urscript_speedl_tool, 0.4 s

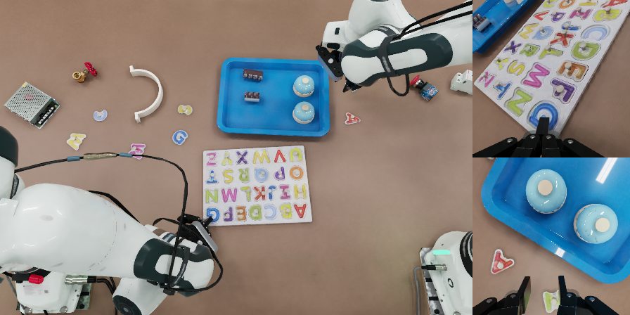R 284 955 591, 1 100 0, -49 0 87, 37. L -107 1021 201, 37 70 62, 56 36 -75, 0. Camera 1043, -3 93 35, 100 3 0

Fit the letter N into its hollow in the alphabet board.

speedl(in_tool([-0.089, 0.011, 0.035, -0.01, 0.00, -0.32]), a=5) # right
rq_move(152) # right
speedl(in_tool([0.000, 0.000, 0.000, 0.00, 0.00, 0.00]), a=5) # left
rq_move(254) # left
